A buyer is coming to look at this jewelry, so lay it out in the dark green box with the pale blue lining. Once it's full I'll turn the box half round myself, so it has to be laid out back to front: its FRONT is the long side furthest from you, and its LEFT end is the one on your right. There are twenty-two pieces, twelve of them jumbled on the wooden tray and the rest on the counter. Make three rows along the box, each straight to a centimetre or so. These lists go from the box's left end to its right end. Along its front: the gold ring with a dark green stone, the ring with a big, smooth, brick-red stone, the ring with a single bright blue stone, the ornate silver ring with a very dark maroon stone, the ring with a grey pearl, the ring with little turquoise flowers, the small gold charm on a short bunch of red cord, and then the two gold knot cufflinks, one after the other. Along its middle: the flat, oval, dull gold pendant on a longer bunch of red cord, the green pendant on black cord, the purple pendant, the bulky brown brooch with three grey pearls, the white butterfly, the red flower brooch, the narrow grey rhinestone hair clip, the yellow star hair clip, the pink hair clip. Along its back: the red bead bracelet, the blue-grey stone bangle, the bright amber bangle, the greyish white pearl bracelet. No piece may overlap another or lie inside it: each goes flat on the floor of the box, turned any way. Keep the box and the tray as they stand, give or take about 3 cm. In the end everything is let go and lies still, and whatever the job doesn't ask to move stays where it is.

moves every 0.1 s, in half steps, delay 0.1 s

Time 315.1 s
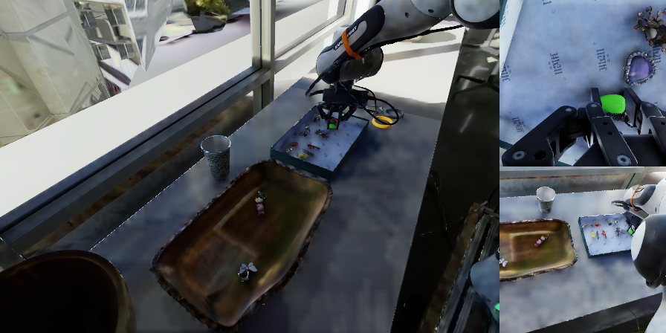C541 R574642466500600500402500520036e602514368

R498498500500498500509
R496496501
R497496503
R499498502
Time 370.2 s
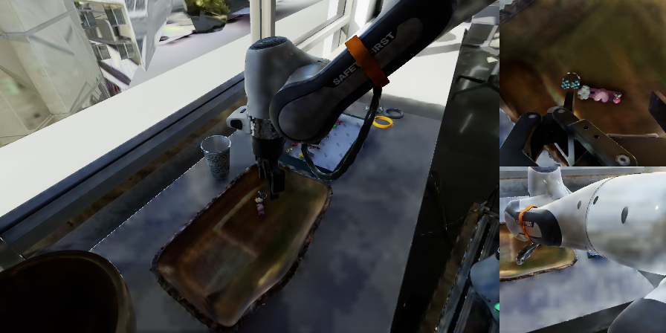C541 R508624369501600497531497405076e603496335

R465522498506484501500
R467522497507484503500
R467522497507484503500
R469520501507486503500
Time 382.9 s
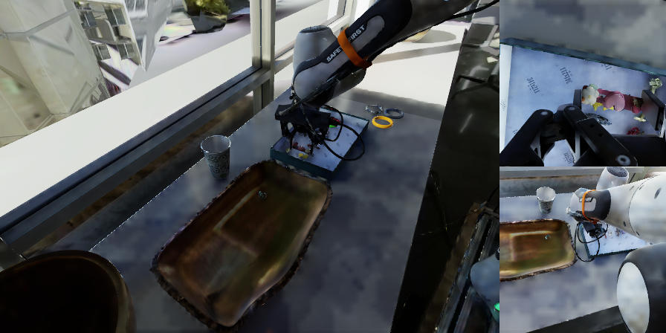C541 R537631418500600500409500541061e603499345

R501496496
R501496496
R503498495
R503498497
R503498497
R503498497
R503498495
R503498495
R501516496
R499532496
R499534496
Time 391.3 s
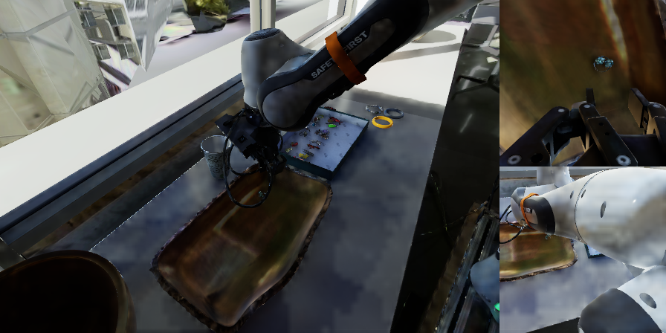C541 R508623381503600500452501588039e598498333

R474518484499506506500
R474518485499506506500
R477514489499504506500
R477510491500504508500
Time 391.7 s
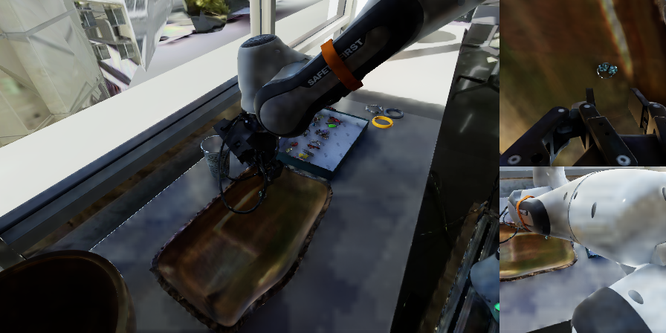C541 R507625380504600501454501589039e596499332

R480508494500502508500
R482506494498500509500
R482504494498500509500
R482504494498500509500
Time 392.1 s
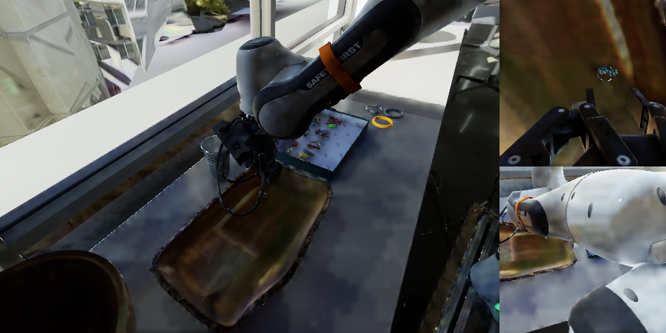C541 R506626380503600501455501589039e596499332

R486504493497500507500
R493504496
R500504498
hold
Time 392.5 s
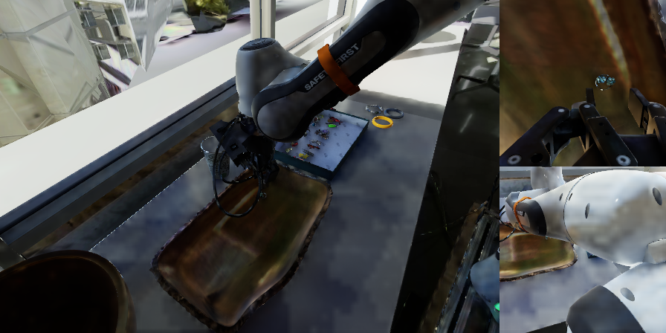C541 R504626379500600501456500590039e595499332

R504500501
R504500501
R504500499
R503500497
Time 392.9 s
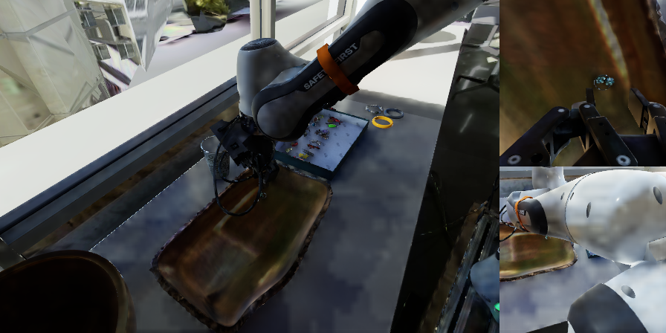C541 R504626379500600500455500589039e595500333

R503500497
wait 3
R502496500
R500516500
R500534500
R500536500
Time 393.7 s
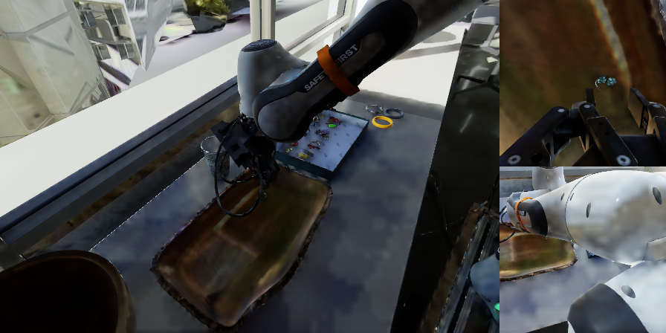C541 R504627379500600500455500589039e595500333

R499544502
R495544505
R493542506
R493538506
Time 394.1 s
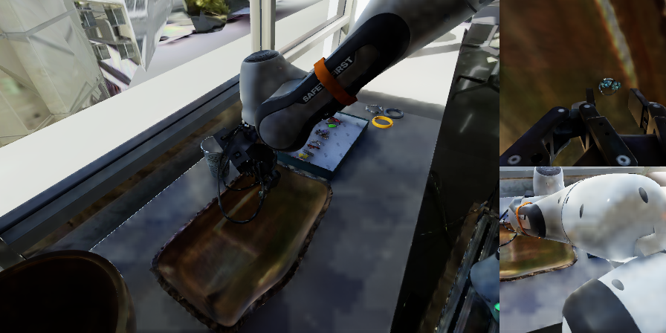C541 R505633379500600500455500589039e593501333

R493528504
R493524504
R493522504
R493520504
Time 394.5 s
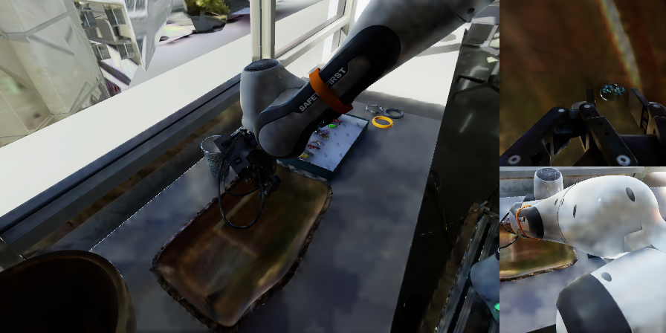C541 R505636379500600500455500589039e591502334

R493520504
R495520503
R495518503
R497518503
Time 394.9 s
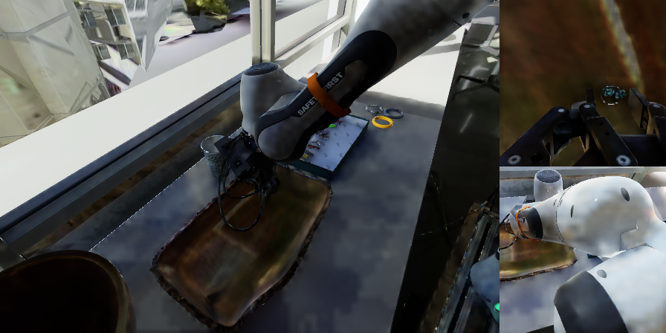C541 R505638379500600500455500589039e590503334

R497514503
R497510503
R497508503
R497508503
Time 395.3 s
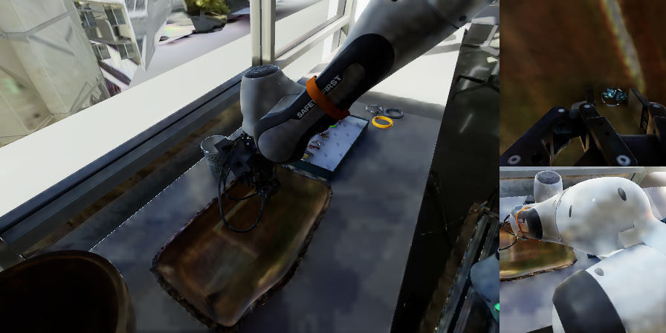C541 R505639379500600500455500589039e590504334

R497508503
R497506503
R496502501
R496500501
R494498501
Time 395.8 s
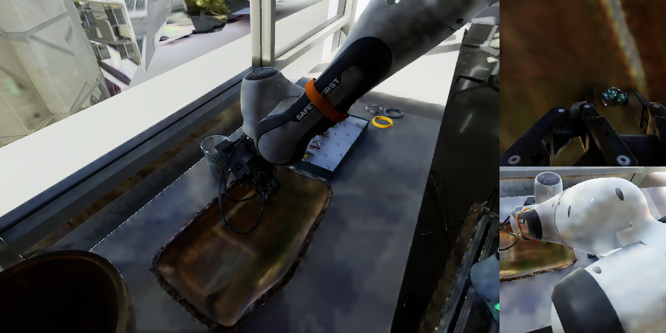C541 R505640379500600500455500589039e589504334

R494498501
R497498503
hold
hold
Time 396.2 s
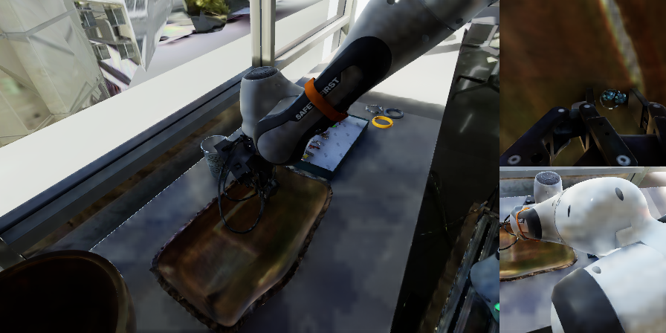C541 R504640379500600500455500589039e589504334

hold
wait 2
R502500500500500498461
R502498500500500498461
R502498500500500498464
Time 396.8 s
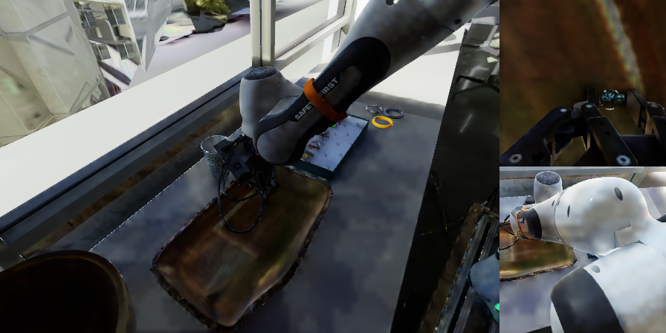C541 R504640379500600500455500589031e589504334

R501498498500500498475
R503500497500500498476
R503500497500500498476
R502500500500500500476
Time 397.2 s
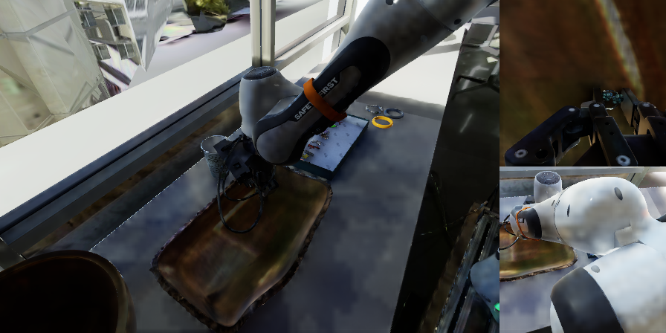C541 R504640379500600500455500589024e589504334

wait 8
R502474500
R502450500
R504428501
R509414504
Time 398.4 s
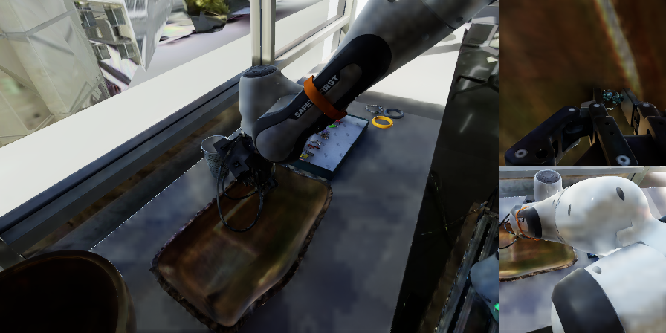C541 R504637379499600500455500589024e591503334

R524420523501496498490
R534434541501490498490
R544454558503486497490
R549470569503484497490
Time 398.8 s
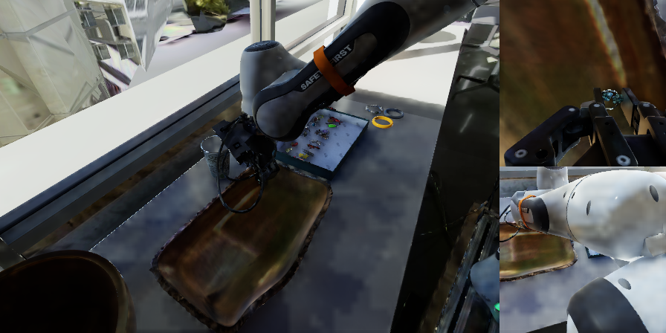C541 R505627382498600499454500589024e595500334

R552480572503482495490
R552482572503482495490
R552484576503480495490
R551482580503480497490
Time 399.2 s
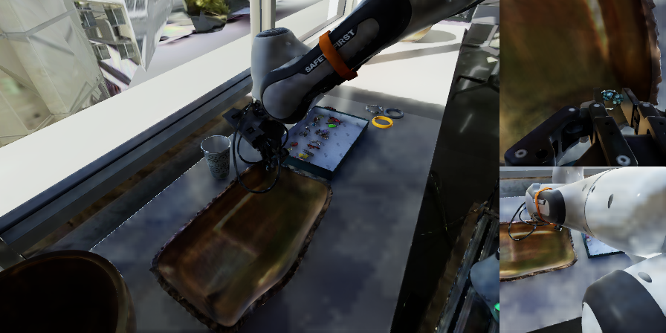C541 R511625393499600499447500585024e597499336

R553484586503478497490
R544486566501482498490
R544488566501482496490
R542490568501482496490
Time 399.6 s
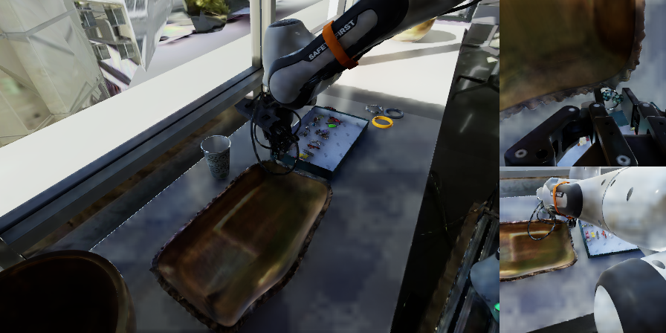C541 R518624406499600500439499579024e599499340

R545492578501480498490
R536496566501484498490
R537502570501484496490
R537506573499484496490
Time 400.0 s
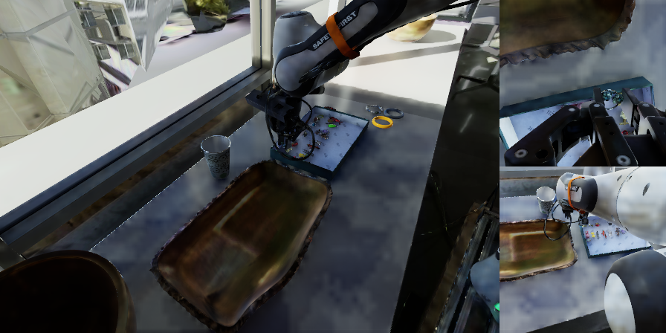C541 R524622415499600500433499574024e600500342

R539508581499482496490
R532508569500486498490
R531512571500484498490
R531514573500484498490
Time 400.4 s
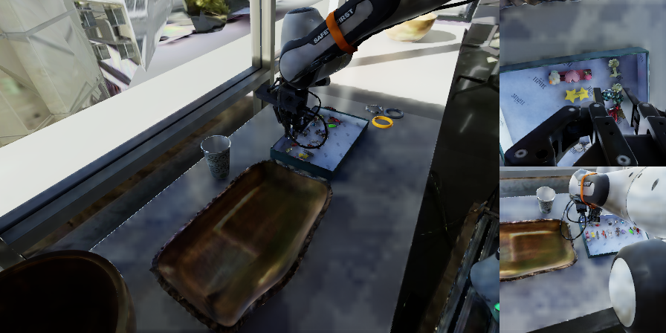C541 R530623426499600501427499569024e600501346

R534514576498482499490
R530514567498486499490
R527514562498486499490
R520514553500488498490
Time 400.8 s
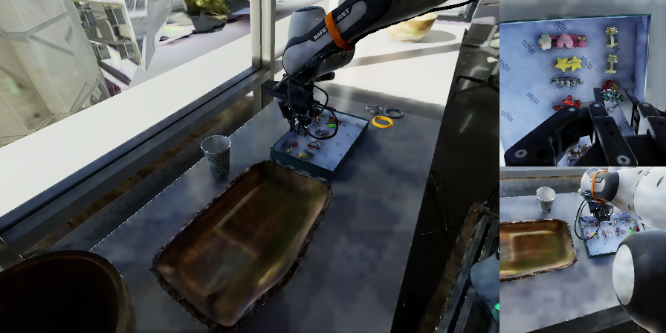C541 R535624436499600501422499563024e599503350

R515514546500490498490
R509512531498492499490
R506514527498494499490
R505514523
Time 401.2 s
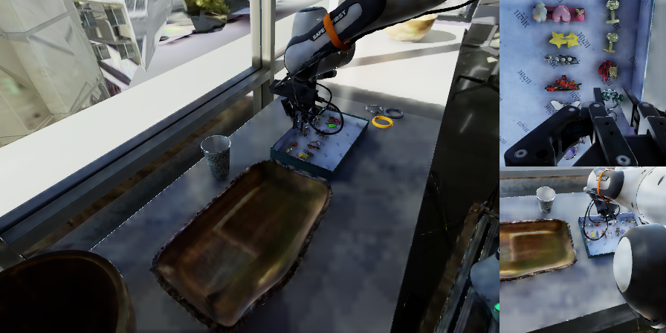C541 R538626442500600501419499559024e599506353

R507514523498494499490
R507514521
R507514521
R506512519498496500490
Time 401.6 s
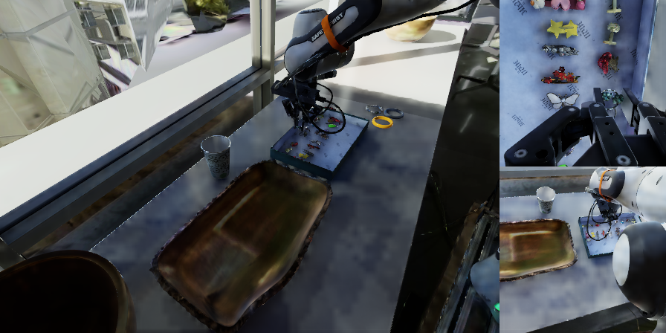C541 R539628444500600500418500557024e598507355

R506512519
R504510516
R500506510
R497504507
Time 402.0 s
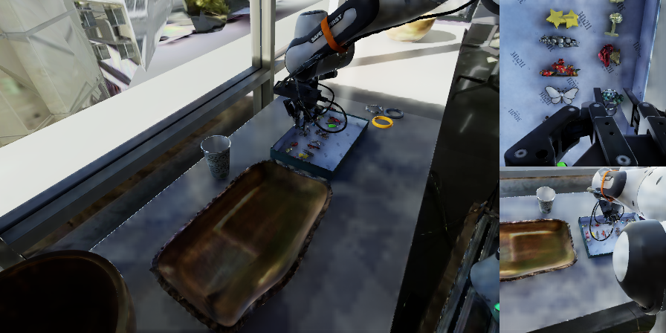C541 R540629446500600500417500556024e597508356

R495504505
R497504503
R497504503
R499504502
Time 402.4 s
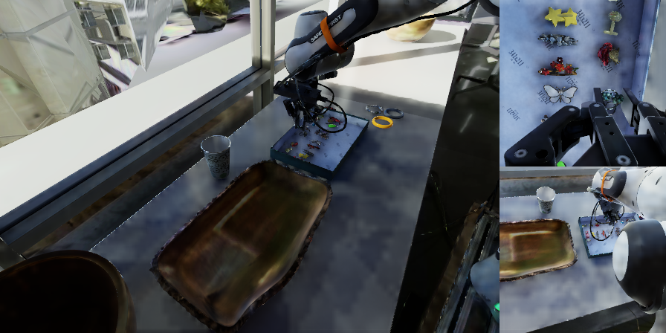C541 R540629447500600500417500556024e597508357

hold
hold
hold
hold
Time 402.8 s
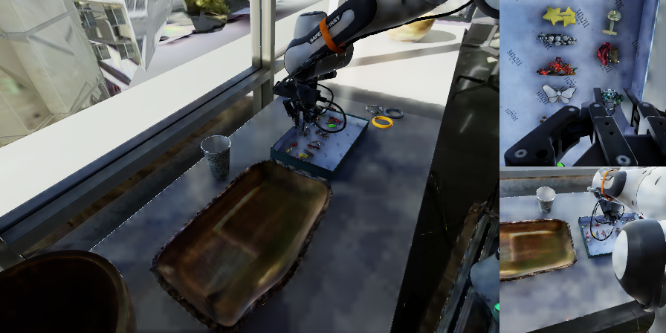C541 R540630447500600500417500555024e597509357

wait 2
R498516499
R498534500
R498534500
R497540505
R494536510
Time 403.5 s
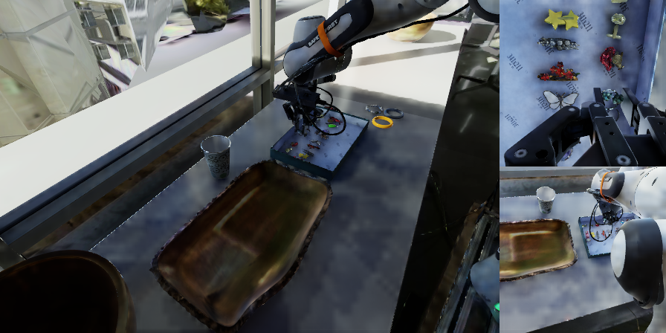C541 R540633446501600498417502555024e596510358

R493534512506498501490
R493530514507498503490
R493526512507498503490
R494522512507500503490
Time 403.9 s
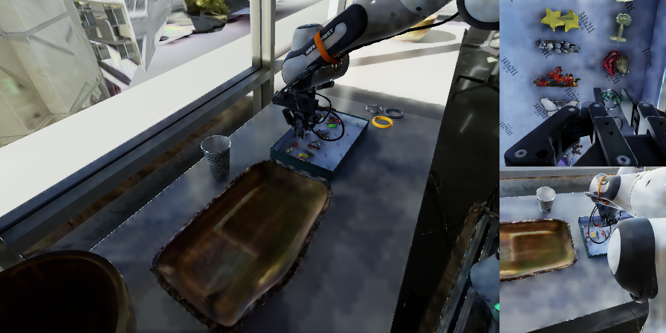C541 R540638446501600498416502555024e594512360

R494518512505500503490
R494516512
R494514512505500503490
R496512511507500503490
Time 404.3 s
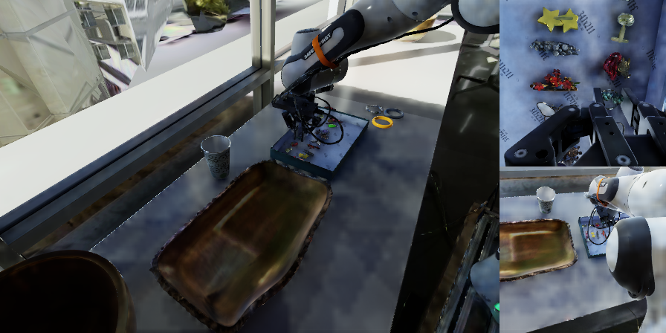C541 R540640446501600497416502555024e594514360

R498512509507500503490
R497508507507500503490
R497506507505500503490
R497504507
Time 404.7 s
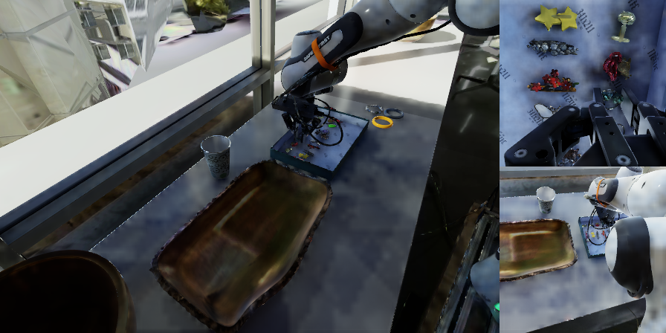C541 R540641446501600498416502555024e593514361

R497502507
R497502507507500503490
R497502507507500503490
R499504504
R502504500
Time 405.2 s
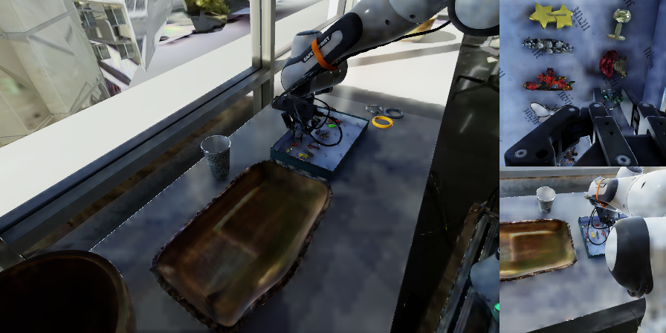C541 R539641447500600499416500555024e593514361

R503502495
R503500495
R503498495
R503496495
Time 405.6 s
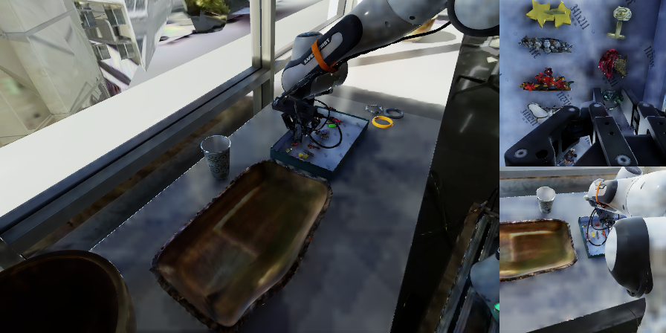C541 R539642448500600500416500555024e593514361

R503496495
R503496495500500498514
R503496495500500498507
R503496495500500498507
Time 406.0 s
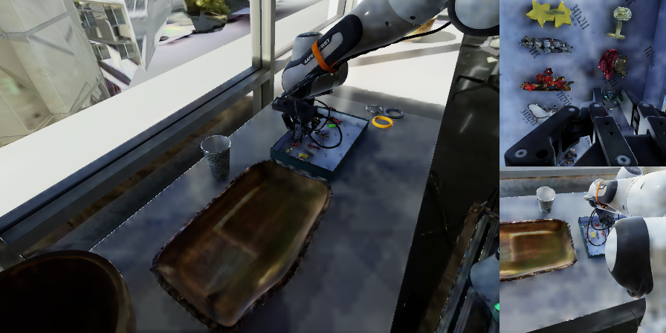C541 R539642447500600500416499555028e593514361

R501496498
R502494500
R502494501
R504496501
